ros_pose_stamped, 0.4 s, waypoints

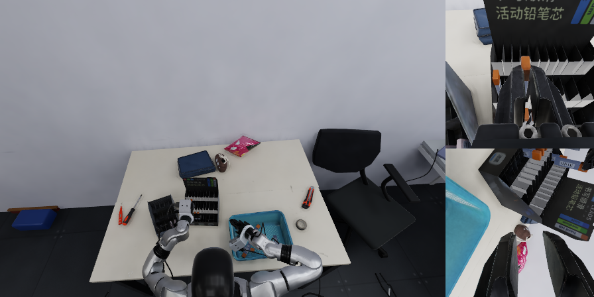R 274 -76 158, 68 55 -48, 20 49 85, 27. L 383 116 172, 93 -13 -35, -13 -99 3, 5. Camera -92 -32 1077, 67 -2 -75, -7 -100 -3
right_pose: {position: {x: 0.2743, y: -0.0757, z: 0.1584}, orientation: {x: 0.268, y: 0.819, z: 0.426, w: 0.276}}
right_gripper: {position: 0.0270}
left_pose: {position: {x: 0.3825, y: 0.1162, z: 0.1721}, orientation: {x: 0.822, y: -0.045, z: 0.566, w: 0.048}}
left_gripper: {position: 0.0054}

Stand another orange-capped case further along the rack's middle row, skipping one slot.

right_pose: {position: {x: 0.2518, y: -0.0871, z: 0.1348}, orientation: {x: -0.099, y: 0.859, z: 0.381, w: 0.329}}
right_gripper: {position: 0.0282}
left_pose: {position: {x: 0.4135, y: 0.1210, z: 0.1675}, orientation: {x: 0.824, y: -0.041, z: 0.564, w: 0.028}}
left_gripper: {position: 0.0000}
